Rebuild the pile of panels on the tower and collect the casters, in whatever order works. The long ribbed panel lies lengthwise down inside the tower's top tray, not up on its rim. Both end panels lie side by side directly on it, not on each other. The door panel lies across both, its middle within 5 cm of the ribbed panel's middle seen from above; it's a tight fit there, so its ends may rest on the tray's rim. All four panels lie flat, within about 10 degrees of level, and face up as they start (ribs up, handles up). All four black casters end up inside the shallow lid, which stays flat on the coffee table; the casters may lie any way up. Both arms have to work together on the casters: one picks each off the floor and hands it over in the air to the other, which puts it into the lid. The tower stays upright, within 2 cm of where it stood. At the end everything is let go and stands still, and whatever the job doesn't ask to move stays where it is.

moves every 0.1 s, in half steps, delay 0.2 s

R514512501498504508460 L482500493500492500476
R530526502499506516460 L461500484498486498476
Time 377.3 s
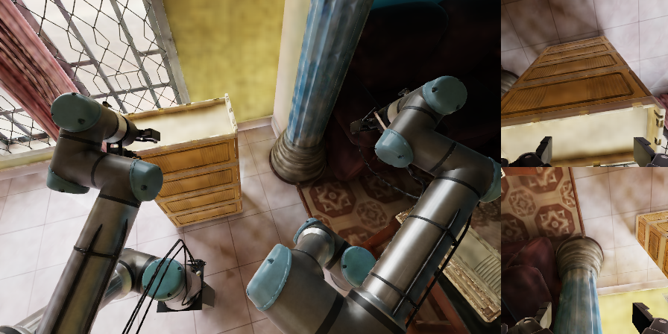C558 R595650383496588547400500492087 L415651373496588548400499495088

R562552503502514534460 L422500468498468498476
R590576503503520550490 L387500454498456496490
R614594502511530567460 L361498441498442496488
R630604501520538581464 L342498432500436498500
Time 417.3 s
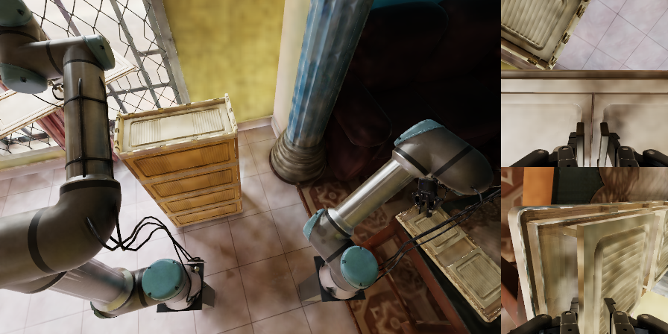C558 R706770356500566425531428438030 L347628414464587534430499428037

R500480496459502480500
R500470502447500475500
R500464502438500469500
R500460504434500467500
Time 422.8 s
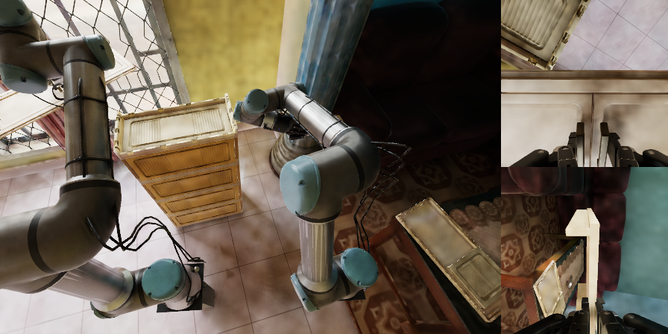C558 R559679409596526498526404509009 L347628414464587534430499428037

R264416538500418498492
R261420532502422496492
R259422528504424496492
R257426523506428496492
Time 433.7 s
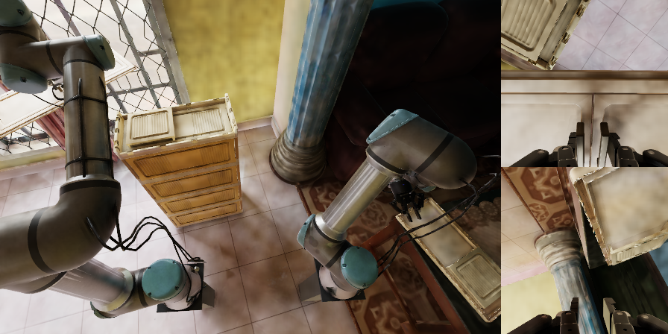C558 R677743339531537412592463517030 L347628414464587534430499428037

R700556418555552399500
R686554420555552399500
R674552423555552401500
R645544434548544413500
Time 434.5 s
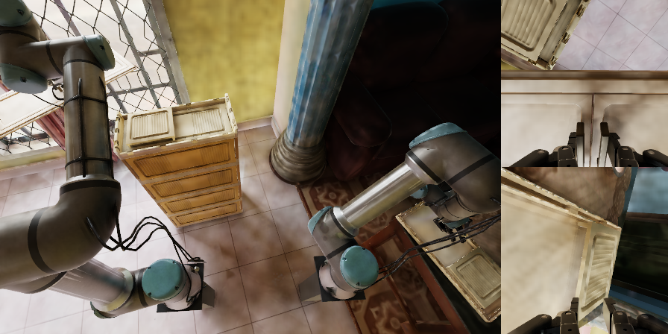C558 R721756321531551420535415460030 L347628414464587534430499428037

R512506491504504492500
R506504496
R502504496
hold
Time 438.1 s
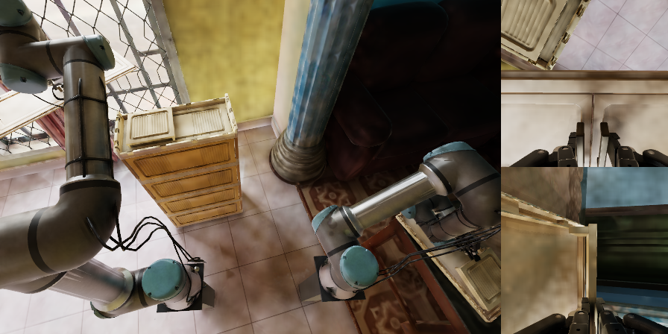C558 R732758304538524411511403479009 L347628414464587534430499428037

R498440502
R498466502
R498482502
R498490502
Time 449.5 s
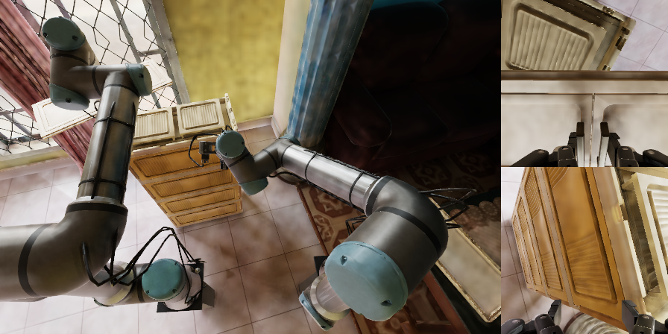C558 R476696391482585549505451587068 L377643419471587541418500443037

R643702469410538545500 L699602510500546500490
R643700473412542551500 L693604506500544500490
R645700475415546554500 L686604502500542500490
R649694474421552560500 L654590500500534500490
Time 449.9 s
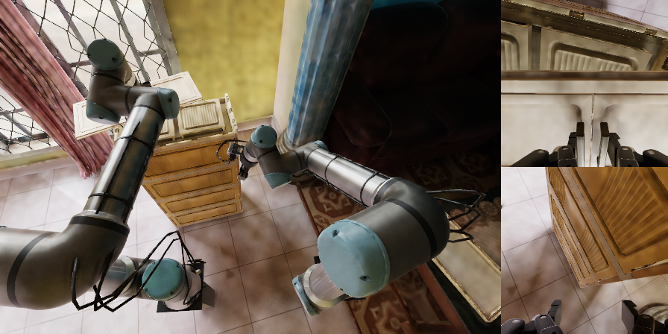C558 R493720387472594518523489597068 L401655422479587545409500459037

R651690474425558562500 L626576498500526500490
R657682472433564566500 L584552498500516500490
R661678472439570565500 L552532497500510500490
R665670469451574563500 L528516499
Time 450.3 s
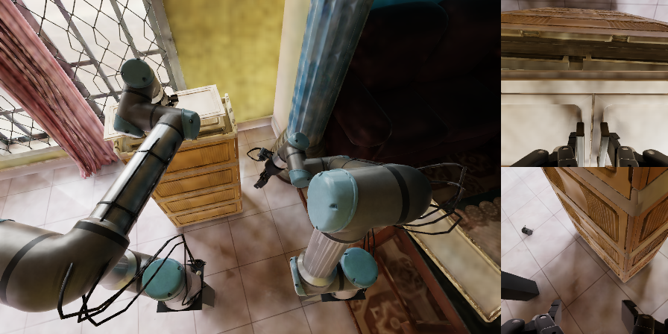C558 R512745384452587493540528587068 L420666422486587548404500473037

R669666467459576558500 L512508499
R662652466471574550500 L506502500
R656640464480572541500
R629612469488560531500
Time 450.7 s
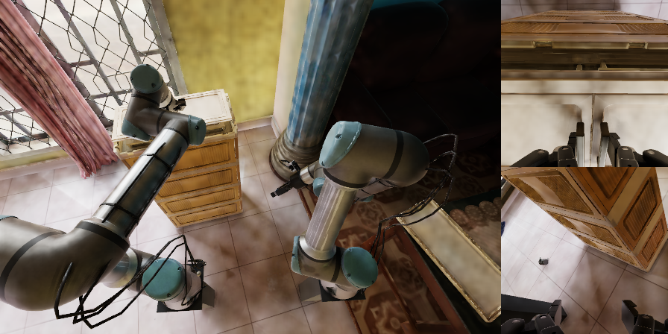C558 R532767381429570493551558563068 L425669422488587548403500476037

R605588473493548522500
R569558480497532514500
R541534488498520508500
R522518493500510504500
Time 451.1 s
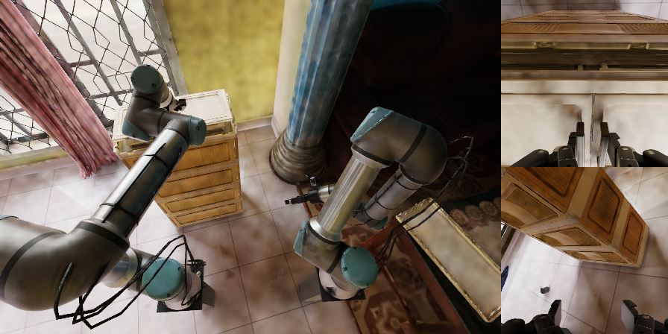C558 R549782378420560509557569545068 L425669422488587548403500476037

R510508495
R504504498
hold
hold
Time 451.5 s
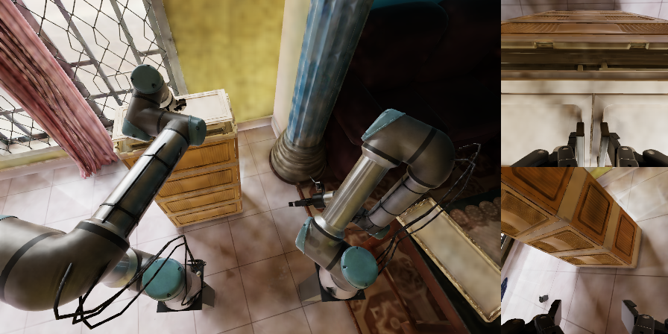C558 R553785377419558513557571541068 L425669422488587548403500476037

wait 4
L500518496
L502534494
L502546494
L502554494
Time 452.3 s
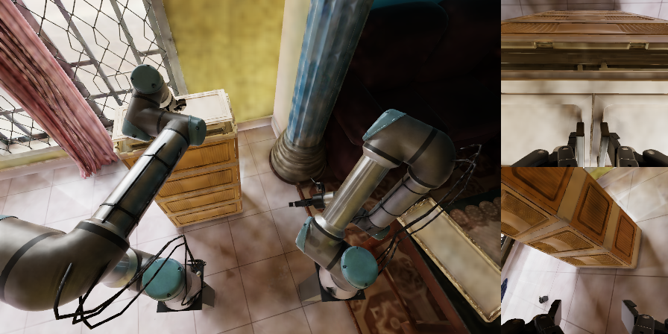C558 R553785376419557514557571541068 L425669422488587548403500476037

L502554496
L502556498
L502542500
L502530500
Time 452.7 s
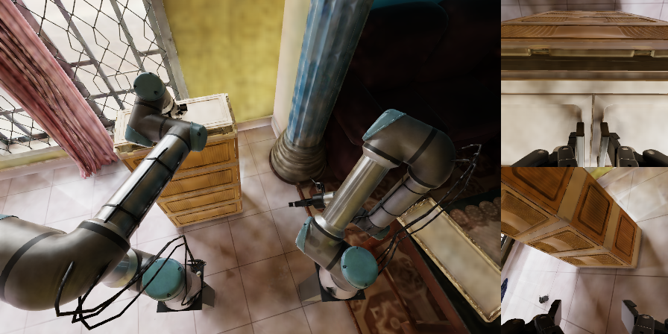C558 R553785376419557514557571541068 L425675421488587548403500476037

L502518500500500500527
L502510500500500500527
L502508500500500500527
L502506500500500500527
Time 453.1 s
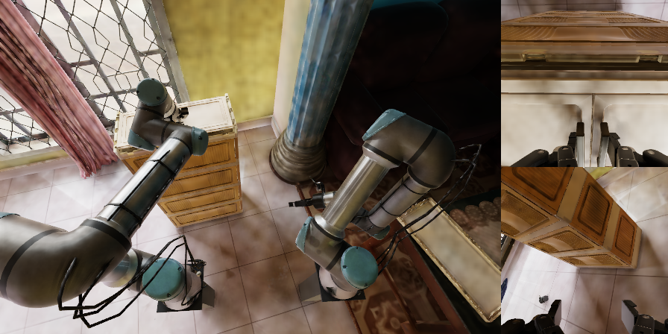C558 R553785376419558514557571541068 L425678421488587548403500476037

L504492492500500500525
L505478486500500500509
L506450470
L510426457
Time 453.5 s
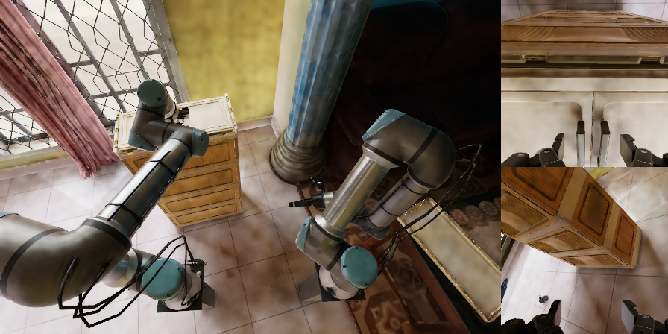C558 R553785376419558514557571541068 L425679421488587548403500476064

L510420457
L510424459
L506444470
L503462482
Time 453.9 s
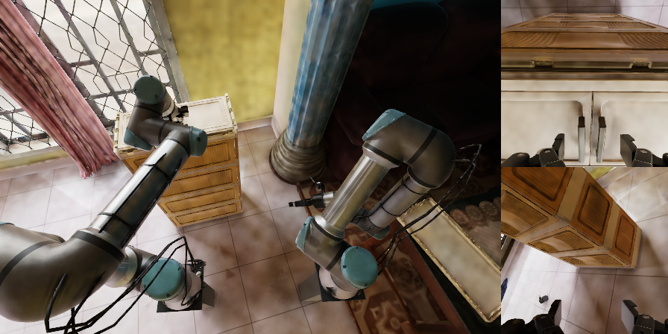C558 R553785376419558513557571541068 L426672417488587548403500476064

L501476490
L500486494
L500490498
L500494498
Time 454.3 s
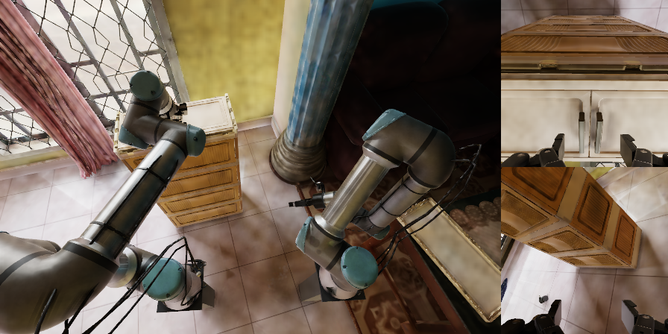C558 R553785376419558514557571541068 L427667414488587548403500476064

L500496500
hold
hold
hold
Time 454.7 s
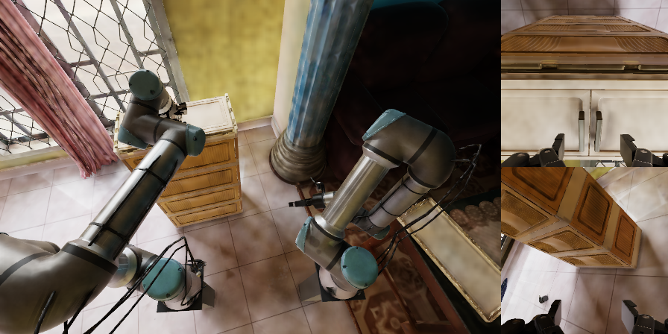C558 R553785376419558514557571541068 L427666414488587548403500476064

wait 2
L495508482494500496500
L490516464488498491500
L480536421471494479500
L470550385458488470500
L458574346444482461500
L451590318436476453500
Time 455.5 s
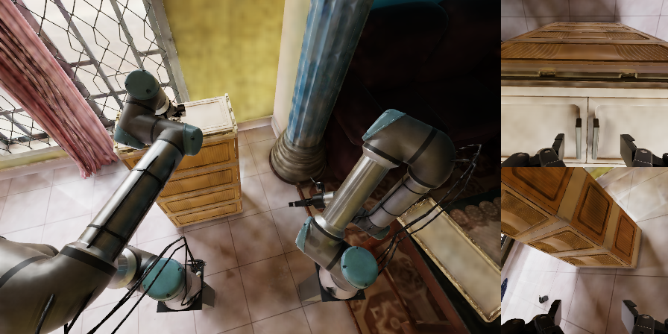C558 R553785376419558514557571541068 L426668410491589544403502475064

L444610307429468452500
L440628301425464452500
L436642307424456454500
L434654313424452458500
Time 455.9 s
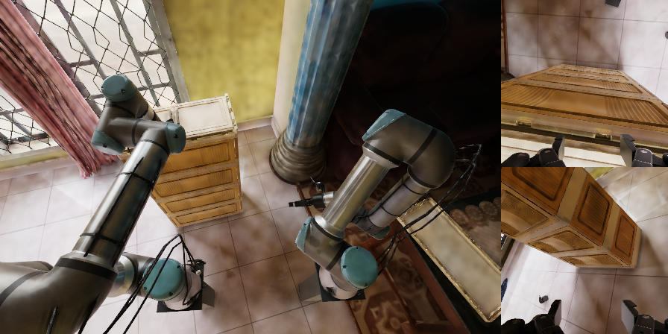C558 R553785376419558514557571541068 L420679390504598519407511465064

L433664323426446460500
L431670329428444464500
L431674335432442467500
L432678337434440469500
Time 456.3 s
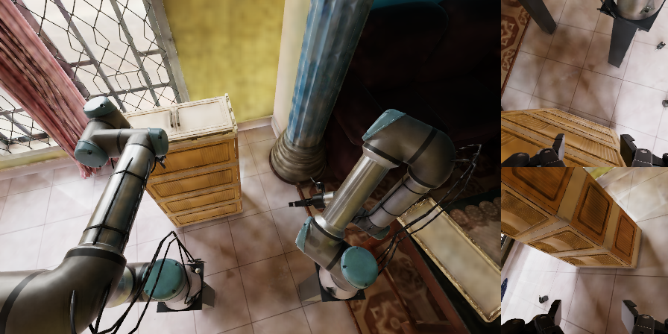C558 R553785376419558514557571541068 L411697367521597491418512444064

L432680341441440475500
L432682343445440477500
L432684345453442482500
L432684345459444486500
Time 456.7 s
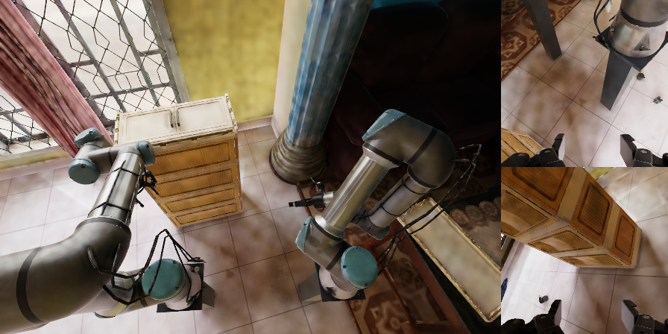C558 R553785376419558514557571541068 L402718348538588472436503423064

L432684345465446490500
L432686345472448493500
L432686345478452499500
L434686345482454503500
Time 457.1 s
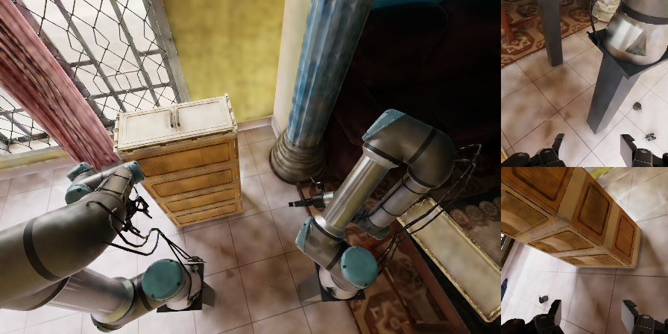C558 R553785376419558514557571541068 L394741330550580468456492411064

L434686345486456509500
L434686345491456514500
L434686343493458520500
L434684341497460526500
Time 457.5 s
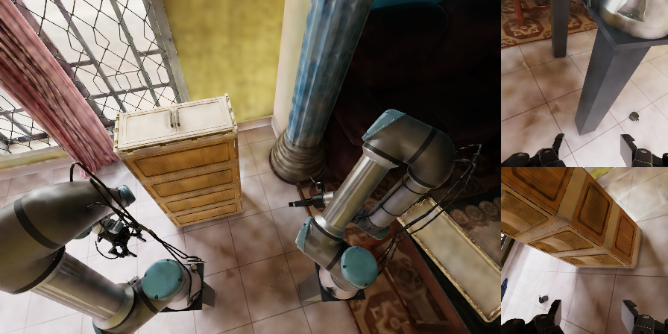C558 R553785376419558514557571541068 L385763312555578472474484405064

L434682339498460532500
L434682337500460536500
L433678335500460542500
L433676331500460548500
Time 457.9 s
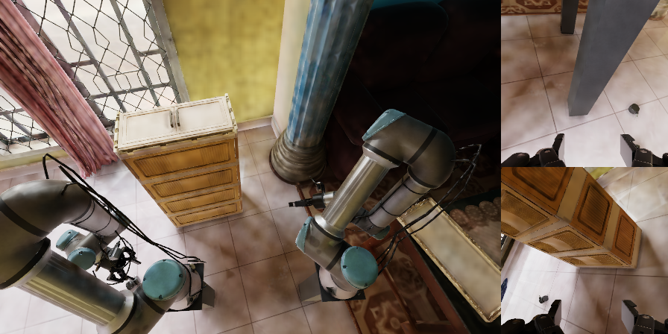C558 R553785376419558514557571541068 L376786294551583480493481402064

L431670329499460554500
L431666325499460558500
L435654331497460562500
L440640337497460562500
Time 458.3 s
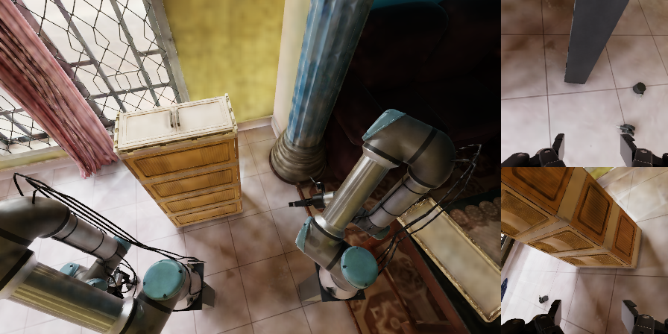C558 R553785376419558514557571541068 L367807274537592488513482403064

L451614364497466554500
L460588388496472546500
L476558423498482532500
L488534453497488520500
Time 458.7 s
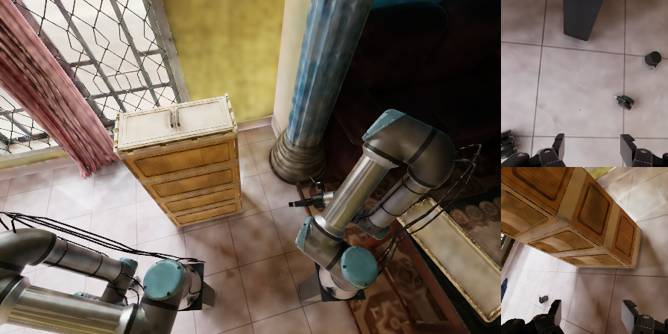C558 R553785376419558514557571541068 L359825255514599491532487406064

L495518474499494510500
L499508488
L500504494
L500502496
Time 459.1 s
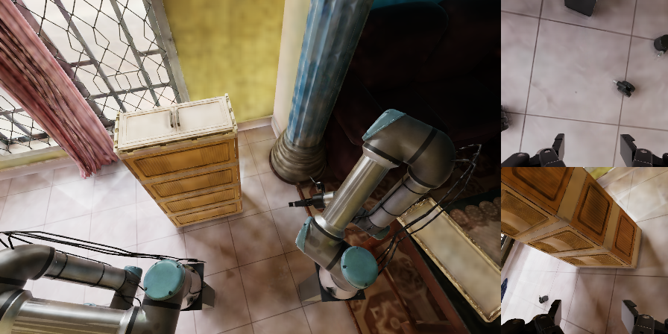C558 R553785376419558514557571541068 L356830248504599491539490409064

hold
hold
hold
hold
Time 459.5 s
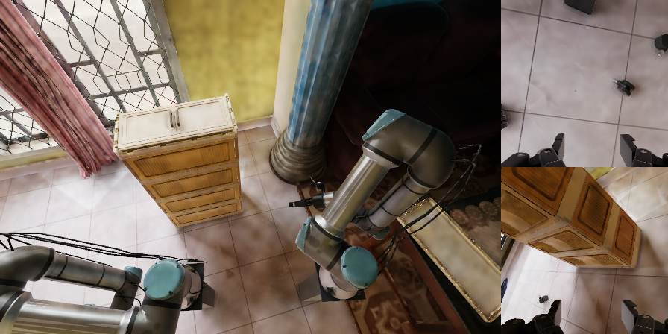C558 R553785376419558514557571541068 L356830247504599490540490409064

hold
L510516491502492498500
L517532483502484498500
L536572460506464498500
L553606441508448496500
L570642420508428498500
L583670406508416500500
L593686395508406504500
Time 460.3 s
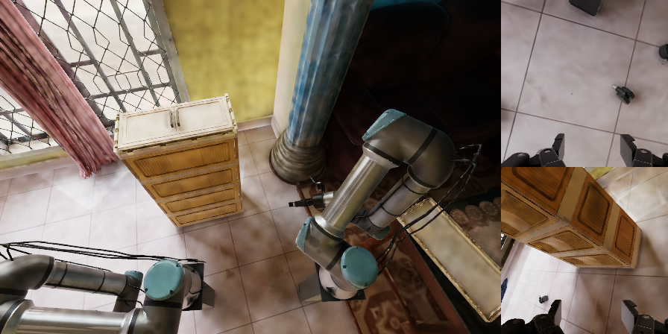C558 R553785376419558514557571541068 L360838243506600493551491414064

L599696391506400508500
L599692393505402510500
L597684397501406514500
L582652416501422512500
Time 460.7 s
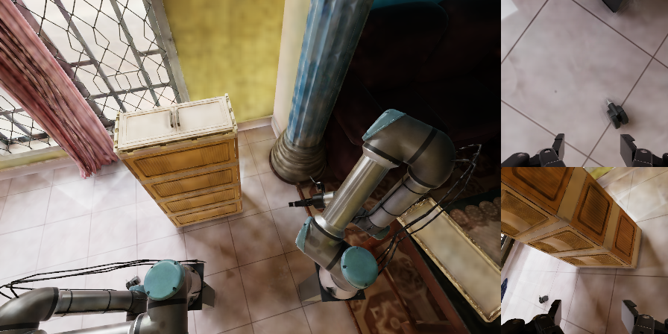C558 R553785376419558514557571541068 L370859231507600499579494439064

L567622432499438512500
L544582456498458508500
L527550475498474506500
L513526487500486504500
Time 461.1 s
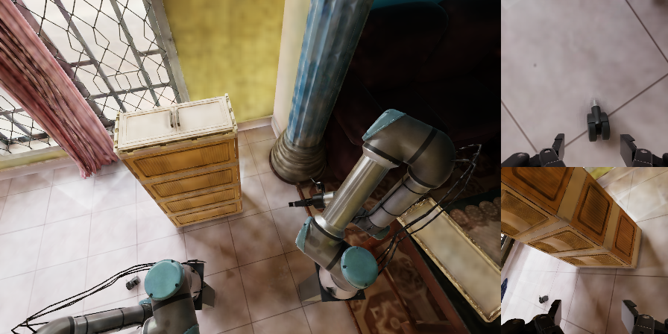C558 R553785376419558514557571541068 L380878220502600500595498469064

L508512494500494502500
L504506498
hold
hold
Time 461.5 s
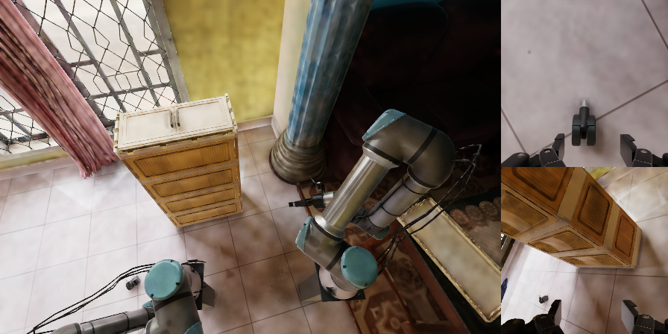C558 R553785376419558514557571541068 L383883217500600500597500476064

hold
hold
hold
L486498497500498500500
